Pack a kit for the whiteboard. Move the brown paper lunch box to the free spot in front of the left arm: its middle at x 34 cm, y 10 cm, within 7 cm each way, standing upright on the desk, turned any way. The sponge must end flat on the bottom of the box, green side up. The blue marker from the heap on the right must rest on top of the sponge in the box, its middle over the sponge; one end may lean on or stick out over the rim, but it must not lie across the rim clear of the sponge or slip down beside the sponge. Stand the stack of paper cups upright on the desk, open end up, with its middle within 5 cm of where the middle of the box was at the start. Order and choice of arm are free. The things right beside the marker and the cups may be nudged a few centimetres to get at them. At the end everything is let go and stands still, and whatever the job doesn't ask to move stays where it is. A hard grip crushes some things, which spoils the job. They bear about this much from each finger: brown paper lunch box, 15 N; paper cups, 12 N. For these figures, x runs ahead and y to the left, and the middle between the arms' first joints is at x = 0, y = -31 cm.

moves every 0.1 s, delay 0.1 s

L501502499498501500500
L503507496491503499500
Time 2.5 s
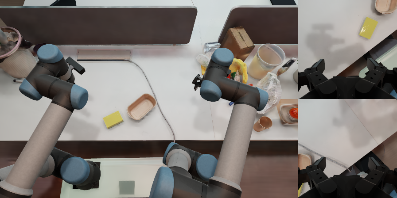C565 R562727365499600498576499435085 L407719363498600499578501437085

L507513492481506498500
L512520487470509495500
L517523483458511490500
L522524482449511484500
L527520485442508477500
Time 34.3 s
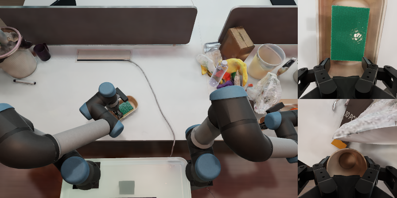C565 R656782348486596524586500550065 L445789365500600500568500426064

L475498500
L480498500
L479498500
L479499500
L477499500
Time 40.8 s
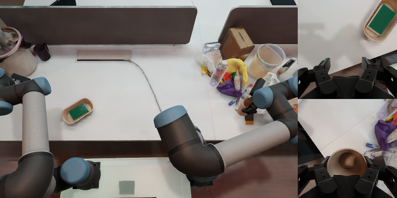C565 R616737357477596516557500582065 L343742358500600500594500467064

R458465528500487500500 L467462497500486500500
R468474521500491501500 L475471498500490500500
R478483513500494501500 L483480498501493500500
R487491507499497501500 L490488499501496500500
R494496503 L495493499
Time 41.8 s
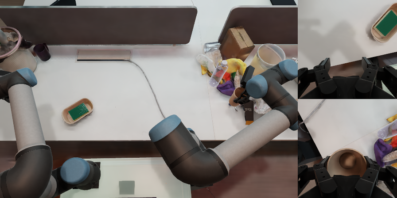C565 R603727364475596513547500588065 L334731357500600500598500479064

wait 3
R499502502
R494505509500499499500
R487511519500498499500
R476518531500496499500
R463526543499495499500
R449533553499493498500
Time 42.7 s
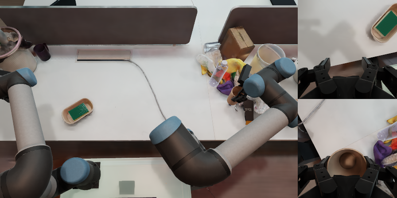C565 R601729368476596512545500589065 L334731357500600500598500480064

R432540560499492498500
R414546564499491498500
R396550563499490498500
R415540547500492499500
R402543542500492499500
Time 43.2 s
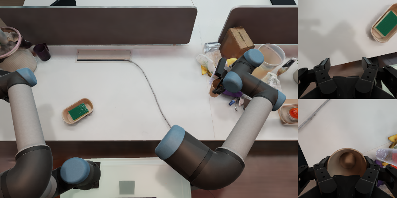C565 R579740385477597509538500593065 L334731357500600500598500480064

R389545534500492500500
R409536525500494500500
R392541519500493500500
R379543509501492501500
R401535504501493501500
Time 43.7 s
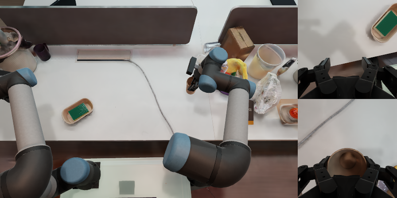C565 R550752394477597507531500595065 L334731357500600500598500480064

R389539495501492501500
R383540485501492501500
R406532485500494501500
R400534476500494502500
R401533468500494502500
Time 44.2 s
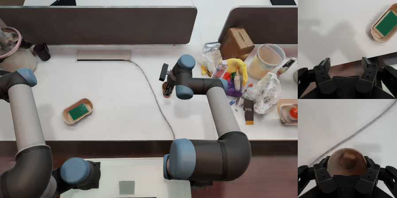C565 R517763392476597506523499597065 L334731357500600500598500480064

R401534461500493502500
R407532457500493502500
R421527459500494502500
R441521467500496502500
R462514477500497501500
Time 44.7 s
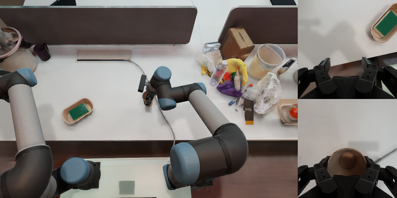C565 R490772381474596505517500599065 L334731357500600500598500480064

R478508485
R489505491
R495503495
R498502497
R499502498
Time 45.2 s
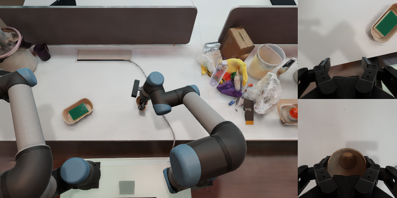C565 R483774376473596505515500599065 L334731357500600500598500480064

R499502498
hold
hold
hold
hold
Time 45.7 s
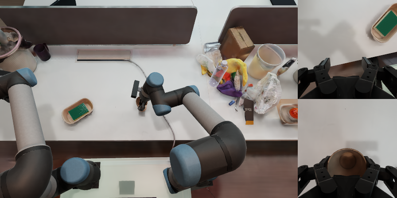C565 R483775376473596504515500599065 L334731357500600500598500480064

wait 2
R500502501
R500506501
R500510501
R500513500
R501514500
R501514500
R501513500
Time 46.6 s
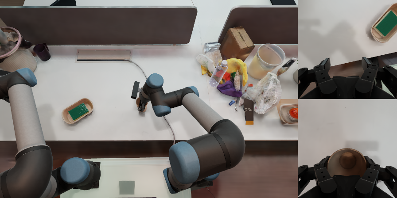C565 R483778376473596504515500599065 L334731357500600500598500480064

R500511500
R500508501
R500505501
R500503501500500500519
R501501500500500500519
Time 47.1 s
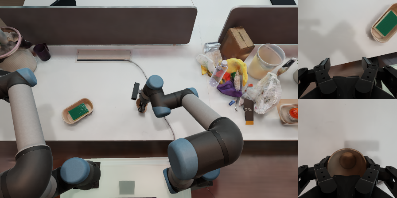C565 R483781376473596504515500599065 L334731357500600500598500480064

R501500500500500500519
R501500500500500500519
R500490500500500500510
R500480500
R507460496500503500489
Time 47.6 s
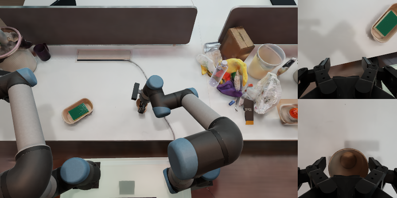C565 R483781375473596504515500599084 L334731357500600500598500480064

R513443492500506500489
R529437481500514500460
R542436472500521500460
R544447470500522500460
R542458471500521500460
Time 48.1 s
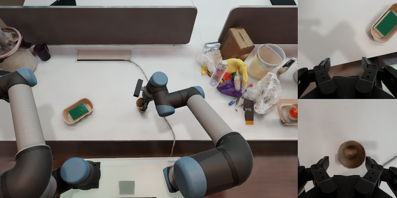C565 R488766372474596506524500597068 L334731357500600500598500480064

R530472478500515500464
R520483486500509500478
R511491492500505500488
R506495496500502500493
R503497498
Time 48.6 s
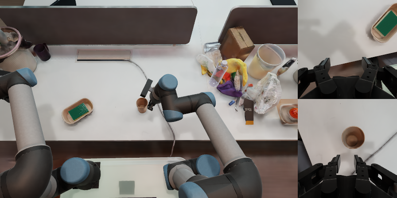C565 R497758366475596510538500593028 L334731357500600500598500480064

R502498499
hold
hold
hold
hold
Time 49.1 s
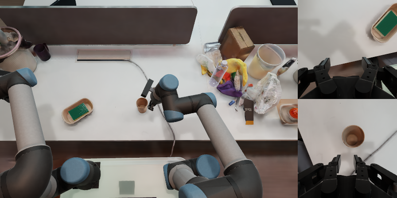C565 R498757366475596510538500592027 L334731357500600500598500480064

hold
R504502504500503500500
R517506514500510500500
R537512528499522499500
R563519543498536499500
R592526555498550498500
R620532560497562498500
R600527547498551498500
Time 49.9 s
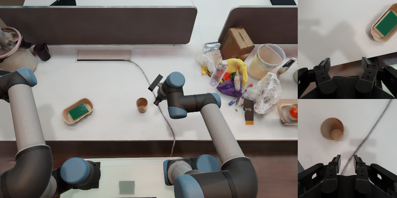C565 R511761376479597515561501579027 L334731357500600500598500480064

R619530543498558499500
R636533534498565499500
R611527524499553499500
R630530515499561499500
R642532502500567499500
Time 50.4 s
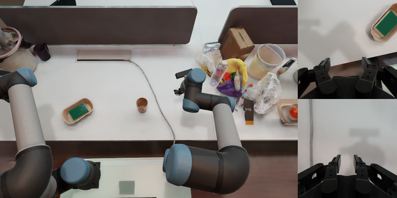C565 R546770390493597522596501529027 L334731357500600500598500480064

R615526498500554499500
R625528486501559499500
R627528474501561499500
R599523476501548500500
R600523468502550499500
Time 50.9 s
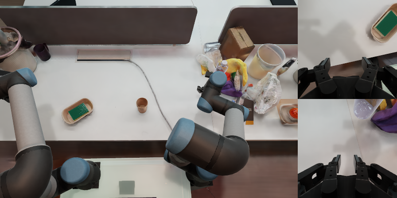C565 R584778391508597522595500468027 L334731357500600500598500480064

R592521463502547499500
R583519462502544499500
R566515467502535499500
R545511476501524499500
R526507485501514500500
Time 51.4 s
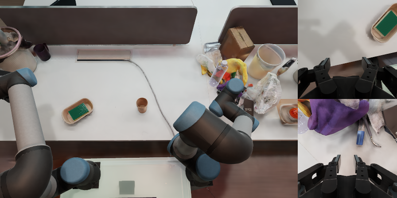C565 R611784382518597518570500429027 L334731357500600500598500480064

R513504492500507500500
R506503497500504500500
R503502499
hold
hold
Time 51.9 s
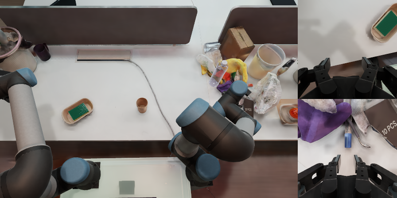C565 R616785379520597516563500422027 L334731357500600500598500480064

hold
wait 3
R501503501
R502506501
R503510502
R504514503
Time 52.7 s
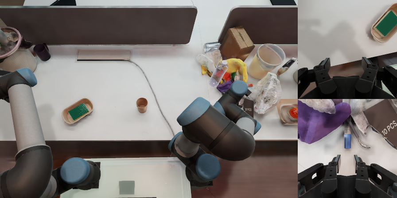C565 R616786379520597516563500422027 L334731357500600500598500480064

R504516503
R505518503
R504519503
R504519502
R505518503
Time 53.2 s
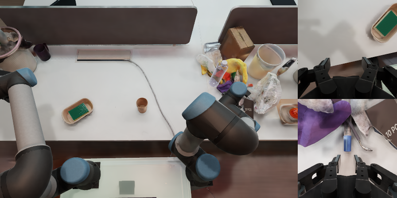C565 R618790381520597516563500422027 L334731357500600500598500480064

R505517503
R508512505
R510508507
R511505509
R512502510
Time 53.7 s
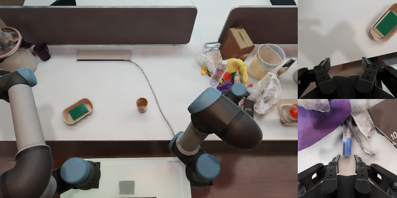C565 R620795382520597516563500422027 L334731357500600500598500480064

R509500508500499500473
R507499506500499500473
R504499503500499500473
R502499502
R496499497500500500483
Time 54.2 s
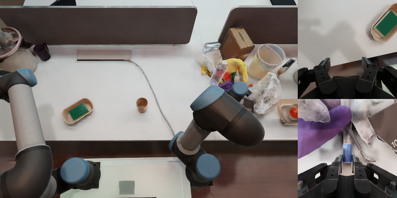C565 R622795384520597516563500422017 L334731357500600500598500480064

R491499494500500500483
R490499493500500500483
R486499490
R484499489
R482498487
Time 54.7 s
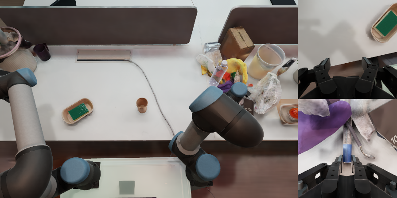C565 R620795382520597516563500422017 L334731357500600500598500480064

R480498486
R479498486
R479498486
R479496487
R478493489501498500490
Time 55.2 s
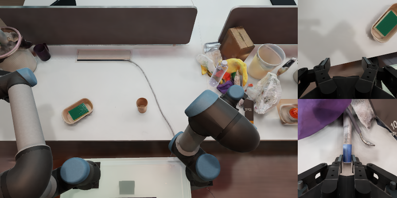C565 R615795378520597516563500422017 L334731357500600500598500480064

R478490490
R477489491500497500490
R477488492500496500490
R479489493500496500490
R467478492500493500490
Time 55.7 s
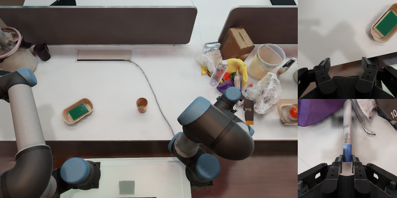C565 R609792375520597517564500423017 L334731357500600500598500480064

R455467491500490500490
R444456489500487500490
R436449488500485500490
R432446487500484500490
R429444487500483501490
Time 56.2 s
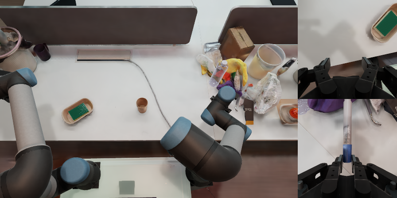C565 R597782372518597519572500430017 L334731357500600500598500480064

R429444487500483500490
R430443487500483500490
R440451489500485500490
R450458491500488500490
R466471493500491500490
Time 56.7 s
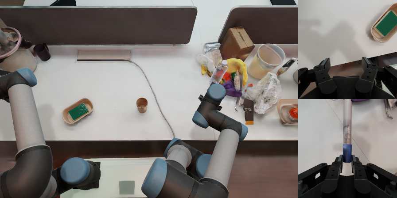C565 R577766368515597521583500443017 L334731357500600500598500480064

R479482496500495500490
R488490498500497500490
R494494499
R497497499
R498498500
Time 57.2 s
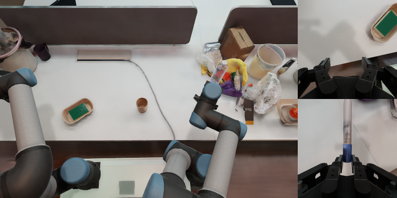C565 R570760366513597522586500448017 L334731357500600500598500480064

R499498500
hold
hold
hold
hold
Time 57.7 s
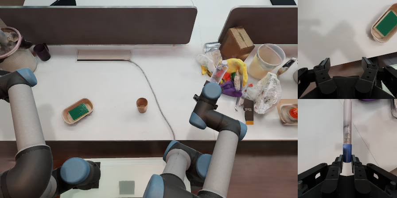C565 R570760366513597522586500449017 L334731357500600500598500480064

hold
R499499502500498500490
R493496509500493500490
R485491521499484500490
R472485535498473500490
R458480549497462500490
R441477563496451500490
R422476573495442500490
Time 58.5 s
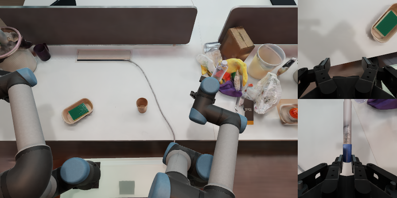C565 R564756373509597523594499467017 L334731357500600500598500480064

R401478581495433500490
R417485564496447500490
R400490565497442500490
R380496563497436501490
R400499549498449501490
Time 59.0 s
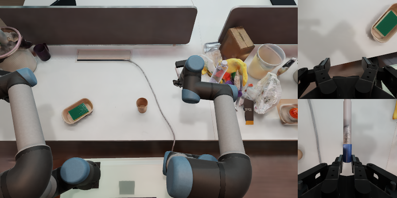C565 R538750393496598520597498526017 L334731357500600500598500480064

R375504547498441501490
R405506532499456501490
R378512530499447501490
R351520522499439501490
R374519515499449501490
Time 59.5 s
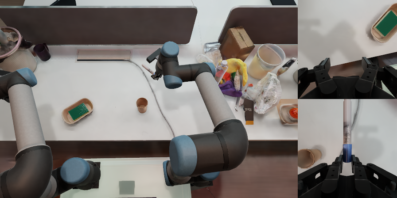C565 R504750405486598513568500574017 L334731357500600500598500480064

R351527505499442502490
R388523499499458501490
R367531488499451502490
R400525488499463502490
R378533475499455502490
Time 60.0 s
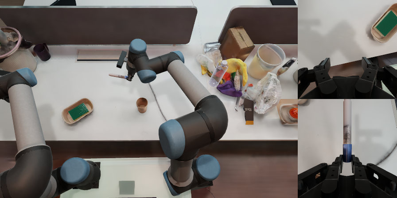C565 R465757406480598503520501598017 L334731357500600500598500480064

R363541462500450503490
R388535466500459503490
R380541454500457503490
R384543446499458503490
R410535455499467503490
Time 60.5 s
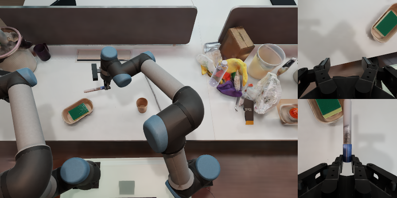C565 R429767396478597494475501597017 L334731357500600500598500480064

R415535452499468503490
R428531455499473502490
R443526462499478502490
R460519473500485501490
R476513483500491501490
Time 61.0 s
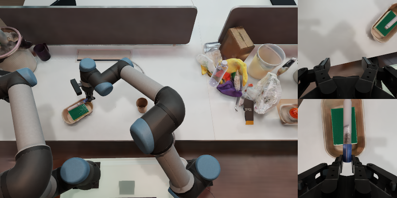C565 R405776381479597486446500584017 L334731357500600500598500480064

R487508491500495500490
R494506495
R497504498
R499504499
R500503499
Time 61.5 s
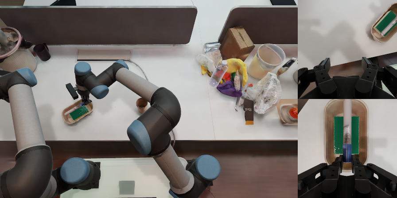C565 R401778378479597485441500581017 L334731357500600500598500480064

R500502499
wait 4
R500503499
R499506499
R499510498
R499514497
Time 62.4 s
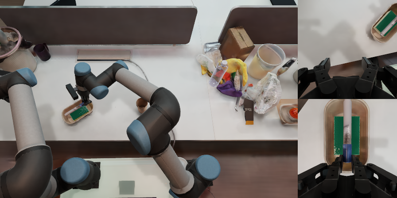C565 R401779378480597485441500581017 L334731357500600500598500480064

R499517497
R499518498
R500518498
R500517499
R500515499
